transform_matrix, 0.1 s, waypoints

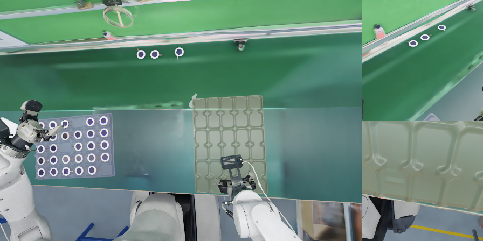R 278 -295 95, 19 11 -97, 14 -99 -9, 126. L 519 311 301, 76 -64 -11, -64 -77 0, 126. Camera 453 -205 835, 6 15 -99, 0 -99 -15
right matrix: 0.970 0.144 0.194 0.278 0.123 -0.986 0.114 -0.295 0.207 -0.087 -0.974 0.095; gripper: 0.126
left matrix: 0.083 -0.641 0.763 0.519 -0.070 -0.768 -0.637 0.311 0.994 -0.001 -0.108 0.301; gripper: 0.126

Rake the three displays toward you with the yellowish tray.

right matrix: 0.992 0.029 0.122 0.254 0.029 -1.000 -0.002 -0.330 0.122 0.005 -0.992 0.086
left matrix: 0.082 -0.642 0.762 0.519 -0.076 -0.766 -0.638 0.312 0.994 -0.005 -0.111 0.301
